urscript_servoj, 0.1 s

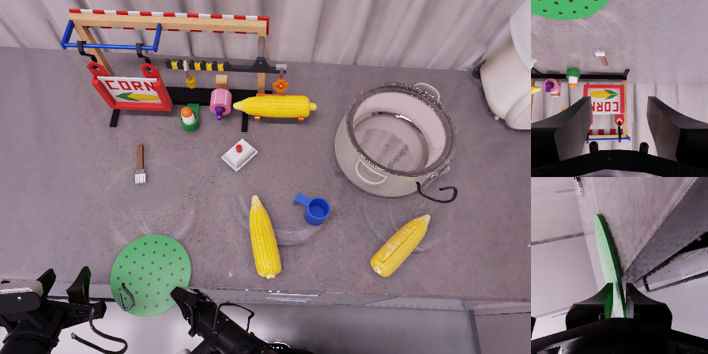R joints 75 119 -50 23 -49 -90, 196 169 7, 53 80 -27, -28 -14 -95, 14. L joints 6 34 -37 0 44 1, 208 323 174, 82 9 -57, -10 99 1, 52. Camera 139 0 772, 40 -1 -91, 3 -100 2
servoj([1.3148, 2.0755, -0.8755, 0.3989, -0.8599, -1.5787]) # right
rq_move(214) # right
servoj([0.1057, 0.5853, -0.6380, -0.0085, 0.7595, 0.0216]) # left
rq_move(101) # left

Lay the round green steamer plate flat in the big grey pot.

servoj([1.3016, 2.0012, -0.9050, 0.4130, -0.7660, -1.6260]) # right
rq_move(231) # right
rq_move(100) # left
